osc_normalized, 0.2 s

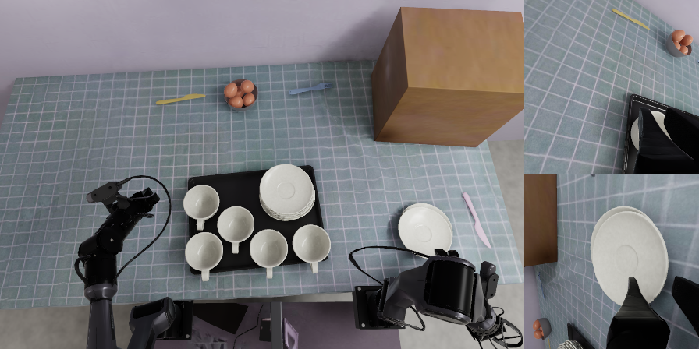R 98 -461 78, 69 -9 -71, -72 -7 -69, 38. L 289 309 195, 73 -13 -67, 21 -89 40, 19. Camera -7 5 1033, 37 0 -93, -5 -100 -2

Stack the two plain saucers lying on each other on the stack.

[-0.012, 0.000, -0.035, 0.069, -0.028, -0.017, 0.23, 0.000, 0.000, 0.000, 0.000, 0.000, 0.000, 0.60]
